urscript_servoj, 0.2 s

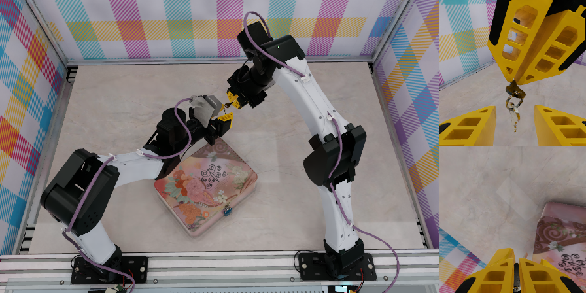R joints 29 125 137 -82 -18 79, 398 -38 220, 14 42 -90, -71 -59 -39, 4. L joints -34 99 48 44 17 2, 380 -12 192, 62 -77 -11, -78 -63 0, 32. Camera -155 4 943, 49 0 -87, -1 -100 -1
servoj([0.5030, 2.1762, 2.3916, -1.4373, -0.3132, 1.3720]) # right
rq_move(244) # right
servoj([-0.5923, 1.7225, 0.8351, 0.7726, 0.2926, 0.0291]) # left
rq_move(169) # left

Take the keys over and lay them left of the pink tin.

servoj([0.5022, 2.1653, 2.3843, -1.4329, -0.3149, 1.3709]) # right
rq_move(255) # right
servoj([-0.5923, 1.7275, 0.8361, 0.7738, 0.2877, 0.0256]) # left
